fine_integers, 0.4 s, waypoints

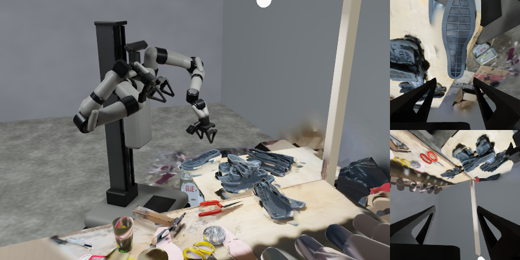R 274 -251 451, 78 3 -62, 0 100 4, 89. L 356 53 151, 8 13 -99, -85 53 0, 77. Camera 891 -1668 861, -31 89 -34, 94 33 0
27369,-25103,45083,167,22441,462,8916,35590,5272,15126,-14596,26269,1049,7710

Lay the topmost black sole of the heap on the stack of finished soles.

27369,-25103,45083,167,22441,462,8980,35308,5480,15201,-14836,26202,1231,7791
